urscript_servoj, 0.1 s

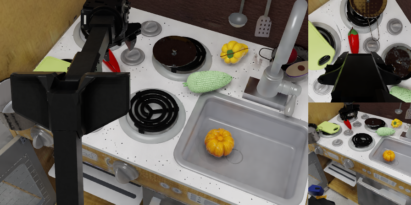R joints 22 42 -22 7 50 -35, 452 197 140, 30 20 -93, 78 -61 12, 45. Camera -5 -86 672, 55 24 -80, 41 -91 0
servoj([0.3833, 0.7343, -0.3776, 0.1276, 0.8640, -0.6066])
rq_move(50)

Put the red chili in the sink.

servoj([0.4338, 0.8224, -0.5052, 0.1044, 0.9102, -0.5575])
rq_move(54)
